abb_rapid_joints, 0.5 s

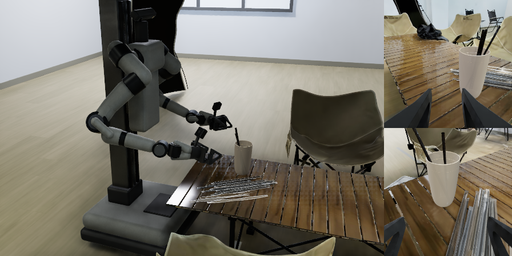R joints 35 43 2 -126 15 -3 -43, 411 -96 159, 53 81 -25, 84 -54 1, 89. L joints 50 34 19 -118 29 -25 -41, 381 237 165, 85 -53 1, -53 -85 0, 34. Torso joints 400. Base. Camera 924 -1666 875, -34 88 -34, 93 36 0
T_ROB_R: MoveAbsJ [35.3,43.3,1.7,-126.4,14.7,-2.8,-42.5], vmax, fine, tool0;
T_ROB_R: g_MoveTo 89.2;
T_ROB_L: MoveAbsJ [50.3,34.4,19.4,-118.3,28.9,-25.0,-41.1], vmax, fine, tool0;
T_ROB_L: g_MoveTo 33.8;
Set_torso [400.0];
Set_base [0.0,0.0,0.0];

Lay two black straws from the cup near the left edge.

T_ROB_L: g_MoveTo 33.3;
Set_base [25.2,2.8,0.0];
